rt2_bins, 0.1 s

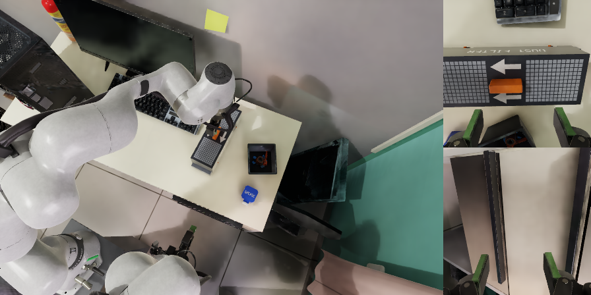R 244 -21 -72, 81 7 -58, 57 5 82, 60. L 633 62 176, 1 1 -100, 100 4 1, 75. Camera 294 -122 1147, 26 13 -96, 47 -88 1

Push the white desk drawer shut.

0 128 128 128 128 128 128 75 128 128 128 129 129 128 30
